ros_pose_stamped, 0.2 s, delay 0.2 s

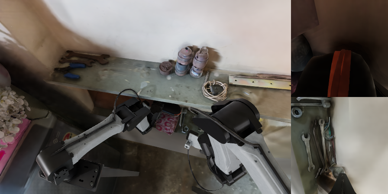R 272 -158 267, 73 6 -68, 68 -4 73, 0. L 455 103 92, 87 -13 -48, 47 -10 88, 59. Camera 57 -1 1013, 41 20 -89, 23 -97 -11
right_pose: {position: {x: 0.2722, y: -0.1577, z: 0.2670}, orientation: {x: 0.654, y: 0.642, z: 0.308, w: 0.257}}
right_gripper: {position: 0.0000}
left_pose: {position: {x: 0.4555, y: 0.1034, z: 0.0916}, orientation: {x: 0.660, y: 0.551, z: 0.339, w: 0.381}}
left_gripper: {position: 0.0591}

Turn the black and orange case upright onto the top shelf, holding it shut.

right_pose: {position: {x: 0.2719, y: -0.1577, z: 0.2668}, orientation: {x: 0.654, y: 0.641, z: 0.307, w: 0.257}}
left_pose: {position: {x: 0.4510, y: 0.1043, z: 0.1009}, orientation: {x: 0.651, y: 0.543, z: 0.358, w: 0.391}}
left_gripper: {position: 0.0413}
